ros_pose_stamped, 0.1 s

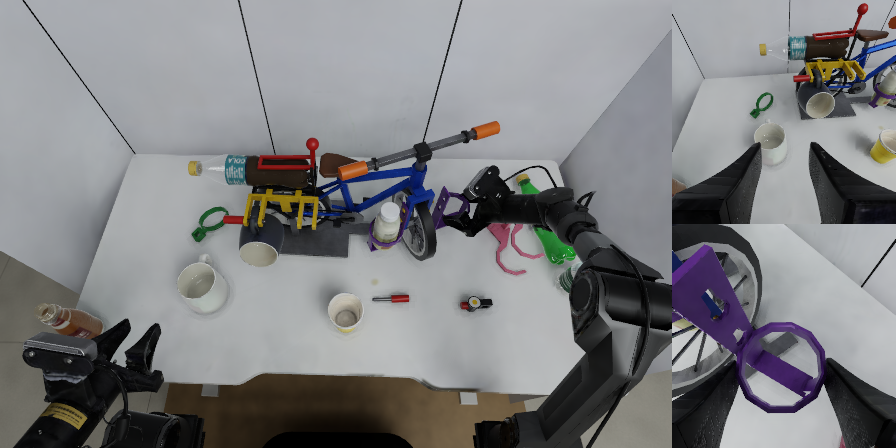R 455 -257 120, 42 56 -71, 79 -61 -1, 72. L 129 290 296, 87 -12 -49, -13 -99 1, 40. Camera 1 -6 850, 49 2 -87, 3 -100 -1
right_pose: {position: {x: 0.4548, y: -0.2566, z: 0.1204}, orientation: {x: -0.830, y: -0.408, z: -0.340, w: 0.171}}
right_gripper: {position: 0.0718}
left_pose: {position: {x: 0.1294, y: 0.2899, z: 0.2959}, orientation: {x: 0.860, y: -0.053, z: 0.506, w: 0.039}}
left_gripper: {position: 0.0397}

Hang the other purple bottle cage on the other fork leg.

right_pose: {position: {x: 0.4564, y: -0.2510, z: 0.1184}, orientation: {x: -0.831, y: -0.404, z: -0.344, w: 0.167}}
right_gripper: {position: 0.0585}
left_pose: {position: {x: 0.1277, y: 0.2921, z: 0.2920}, orientation: {x: 0.861, y: -0.048, z: 0.504, w: 0.035}}
